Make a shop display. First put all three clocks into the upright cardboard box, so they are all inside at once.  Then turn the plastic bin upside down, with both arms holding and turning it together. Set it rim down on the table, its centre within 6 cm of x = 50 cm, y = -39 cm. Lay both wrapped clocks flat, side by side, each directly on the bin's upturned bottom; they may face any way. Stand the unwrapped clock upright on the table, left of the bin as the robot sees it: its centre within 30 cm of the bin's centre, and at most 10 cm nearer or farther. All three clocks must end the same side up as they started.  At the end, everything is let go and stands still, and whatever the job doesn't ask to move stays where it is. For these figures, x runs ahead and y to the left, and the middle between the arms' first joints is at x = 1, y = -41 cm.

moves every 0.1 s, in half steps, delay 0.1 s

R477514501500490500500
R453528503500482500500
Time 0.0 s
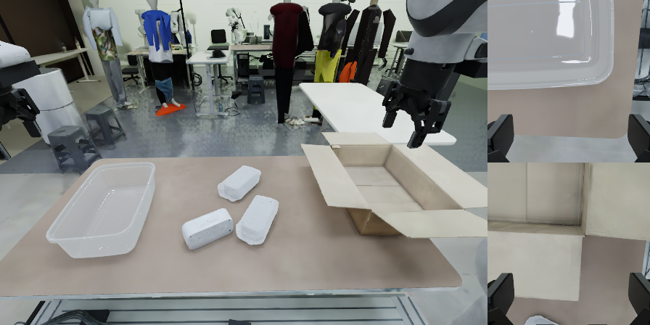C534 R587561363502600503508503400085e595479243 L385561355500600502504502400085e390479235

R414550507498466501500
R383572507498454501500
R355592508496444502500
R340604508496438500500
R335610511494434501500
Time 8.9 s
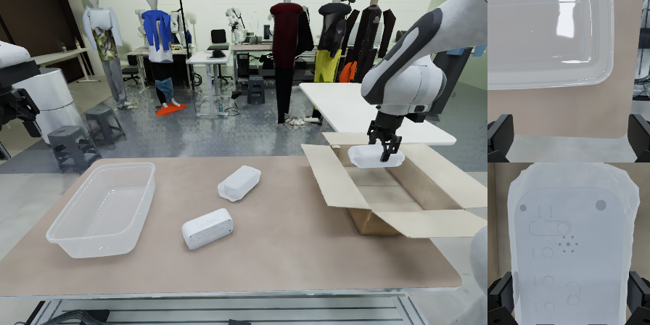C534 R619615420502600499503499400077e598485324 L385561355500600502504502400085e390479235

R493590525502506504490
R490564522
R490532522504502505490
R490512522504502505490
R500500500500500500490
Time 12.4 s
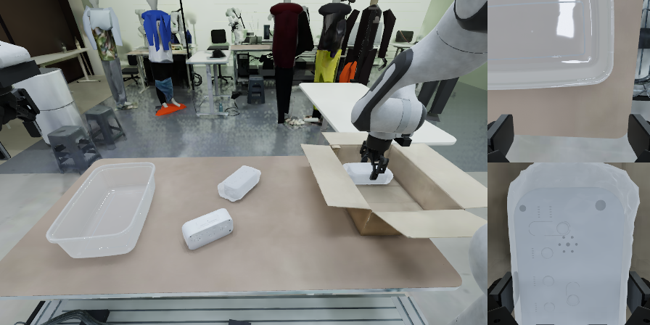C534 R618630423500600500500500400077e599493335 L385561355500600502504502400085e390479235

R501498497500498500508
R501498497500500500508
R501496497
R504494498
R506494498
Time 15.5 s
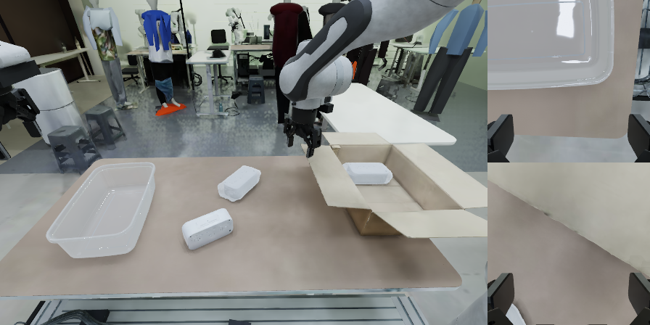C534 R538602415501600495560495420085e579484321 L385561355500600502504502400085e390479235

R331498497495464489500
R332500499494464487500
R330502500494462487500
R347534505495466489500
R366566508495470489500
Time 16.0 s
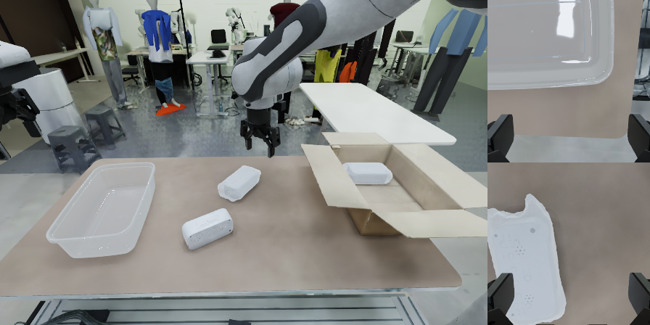C534 R508601412504600494577493436085e570491326 L385561355500600502504502400085e390479235

R419596514496482491500
R462614519498490490500
R492600523499496492500
R502578525503498492500
R504542524504500494500
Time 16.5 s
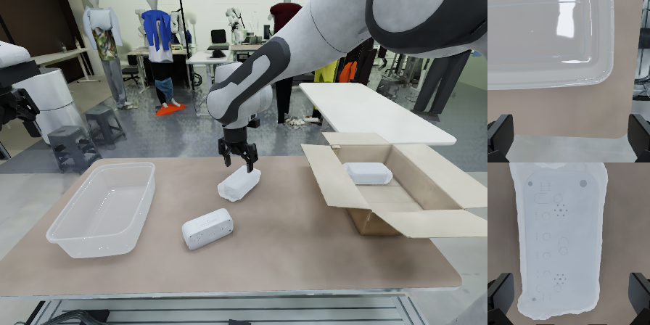C534 R497619411507599491581489443085e562501334 L385561355500600502504502400085e390479235

R501514522507500495500
R502498519507500495500
R502494519507500495500
R505496515507500495500
R506498513506500493500
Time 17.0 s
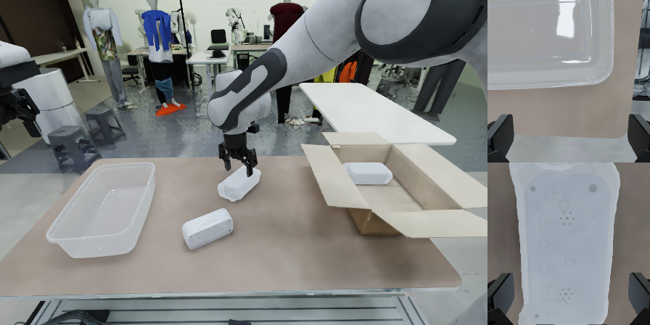C534 R497621412507599491581489443085e561504336 L385561355500600502504502400085e390479235

R505500511506500493500
R505500511506500493500
R505500511504500494500
R505500511504500494500
R505500511504500494500
R505500511504500494500
R505500511504500494500
R505500511504500494500
R503500507504500494500
hold
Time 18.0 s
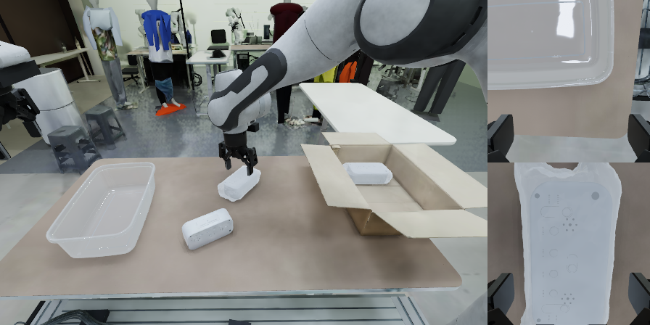C534 R497621413508599493582489444085e561504336 L385561355500600502504502400085e390479235

hold
hold
hold
hold
Re500500500
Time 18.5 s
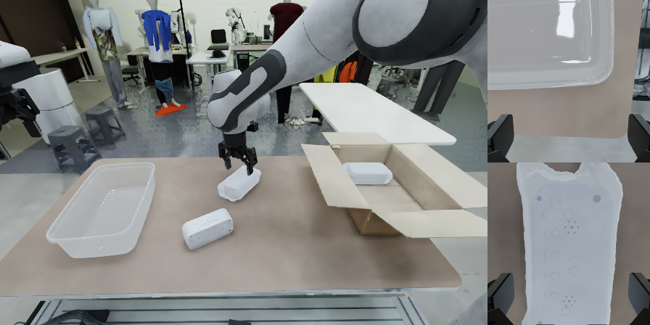C534 R497621414509599494582489443085e560504336 L385561355500600502504502400085e390479235

R502502499e500500500
Re500500500
Re500500500
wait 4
R505500507498504501500
R509504516498506501500
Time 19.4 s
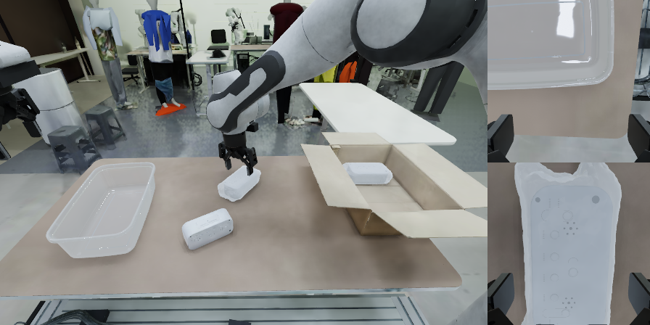C534 R498621414510599494581488443085e560505336 L385561355500600502504502400085e390479235

R508514514498506501500
R505524511
R500536504
R496544502
R496544502
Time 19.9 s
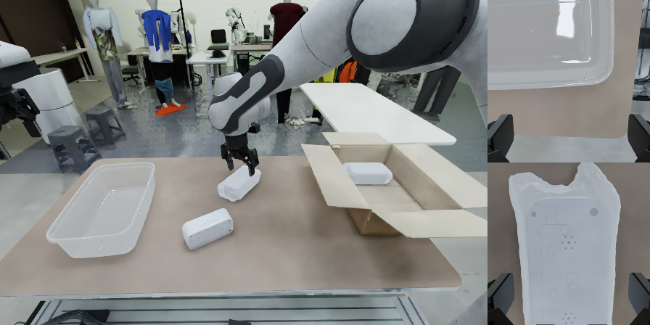C534 R499625415511599492580486441085e560507338 L385561355500600502504502400085e390479235

R495540504
R492530508504502505500
R494526507504500505500
R495520504
R497518503
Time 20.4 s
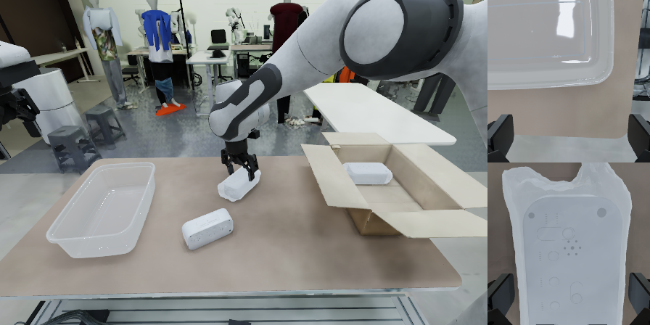C534 R499629415511599492580486441085e559509339 L385561355500600502504502400085e390479235

R497514503
R497510503
R498510505
R496510506
R496508506
R496508506
R496508506
R496508506
R496508506
R497508503
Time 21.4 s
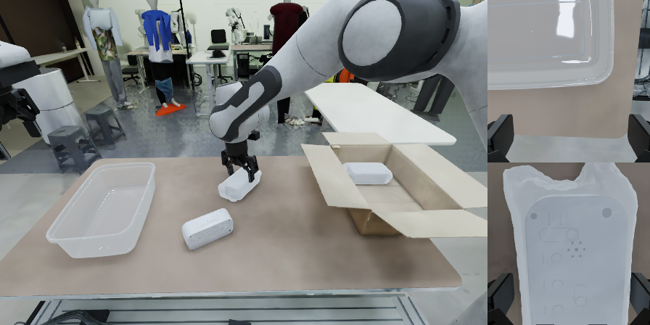C534 R499630415510599492580487441085e559510339 L385561355500600502504502400085e390479235

R499506503
R500504500
R501504497
R501504497
R501504497
R501504497
R501502497
R501502497
R500502496
R500502496
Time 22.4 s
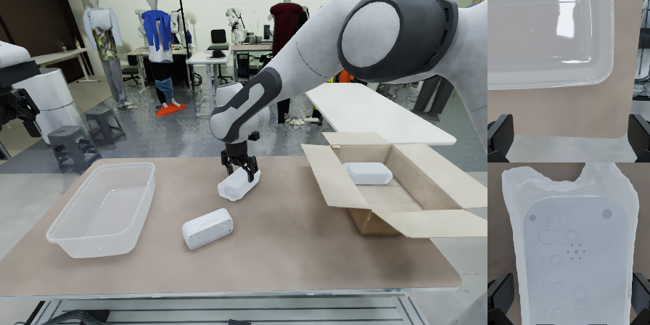C534 R499631416510599493580488441085e559510340 L385561355500600502504502400085e390479235

R500502496500500500460
R500502496500500500460
R500502496500500500460
R502504495498500501460
R502504495498500501460
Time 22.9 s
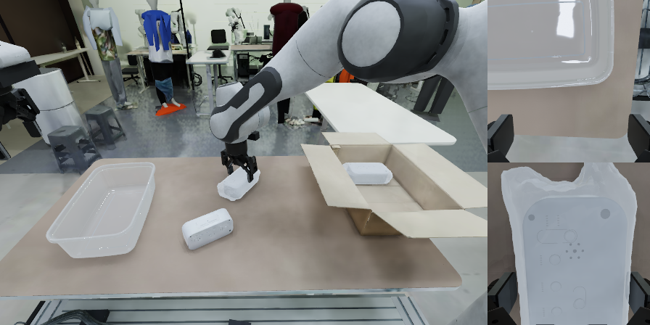C534 R498630416510599493580488441080e559509339 L385561355500600502504502400085e390479235

R502504495498500501460
R502504495
R502504495
R502504495
R502504495
R502478495
R502450495
R509406492498502501490
R518364490498504501490
R547324477498510501490
R572300464498514501490
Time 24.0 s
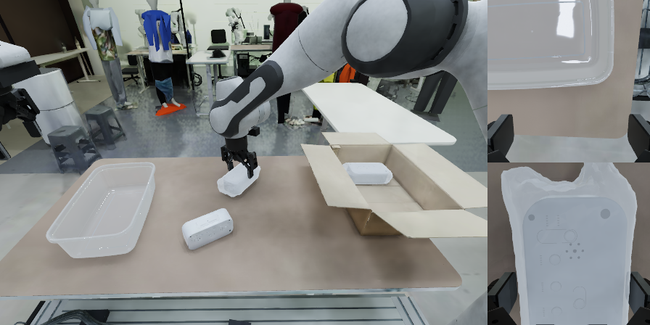C534 R499621417509599494579489439080e562504336 L385561355500600502504502400085e390479235

R612314447496522500490
R643338432496528500490
R669382418496534500490
R683416410496538500490
R688440405497540499490
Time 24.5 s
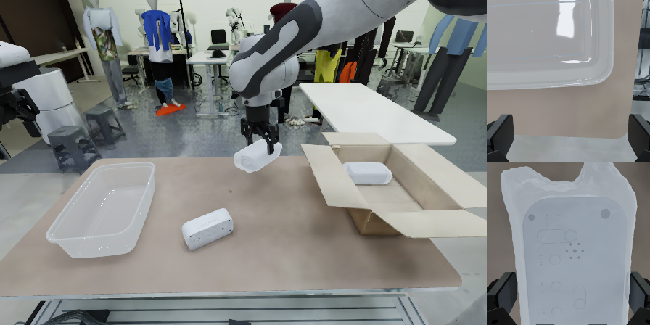C534 R522598412508599492568489428080e573487323 L385561355500600502504502400085e390479235

R684452407500540500490
R679456411503542501490
R674456414503542503490
R673454416503542503490
R669452418504542505490
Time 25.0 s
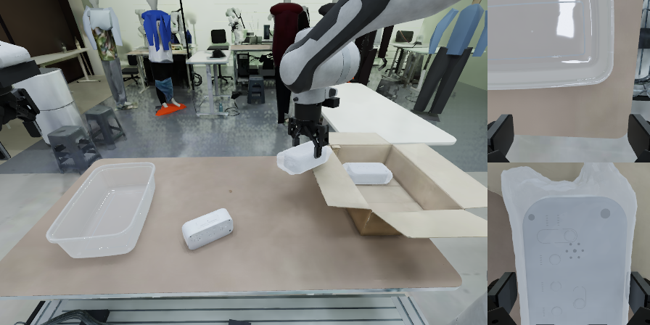C534 R561594399507599487545485412080e585476305 L385561355500600502504502400085e390479235

R666452421506540504490
R665454422506540504490
R661458424506540504490
R660464426506538504490
R657484430506536504490
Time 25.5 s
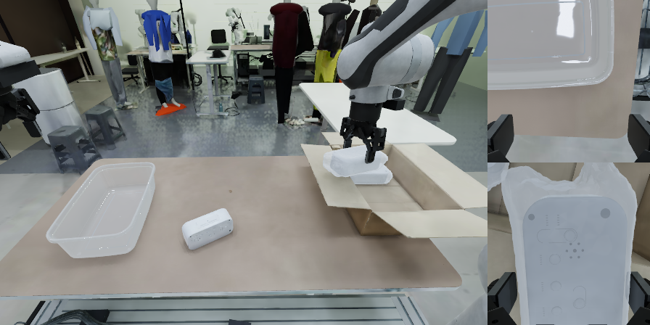C534 R594591387503599486520486403080e593472292 L385561355500600502504502400085e390479235

R654504433505534502490
R634544442504528500490
R616576450504522500490
R579610466504514500490
R554632479502508499490
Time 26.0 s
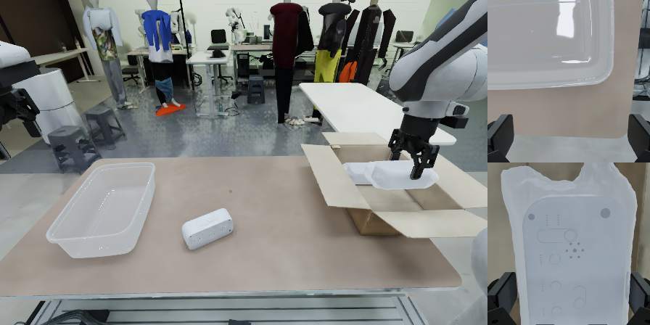C534 R617601378500599488501488401080e597472291 L385561355500600502504502400085e390479235

R527634493
R512628503
R505602511
R502578514
R499550518
